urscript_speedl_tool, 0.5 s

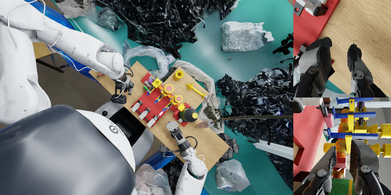R 125 830 -68, -52 12 85, -4 -99 12, 18. L -98 850 111, 22 90 -38, -95 29 14, 20. Camera 985, 0 100 8, 100 0 0

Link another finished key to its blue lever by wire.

speedl(in_tool([0.000, 0.000, 0.000, 0.00, 0.00, 0.00]), a=5) # right
rq_move(218) # right
speedl(in_tool([-0.091, 0.113, -0.003, -0.26, -0.20, 0.17]), a=5) # left
rq_move(213) # left
